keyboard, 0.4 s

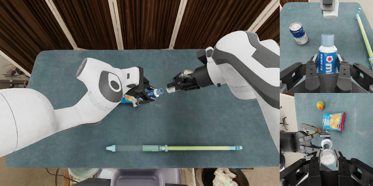R 131 580 262, -71 70 0, 70 71 0, 27. L 48 655 261, 71 70 0, 0 0 -100, 38. Camera 859, -1 93 38, 100 1 0

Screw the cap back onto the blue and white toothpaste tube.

R> a14 f9 w4 i1 l2 x27 L> d1 x38
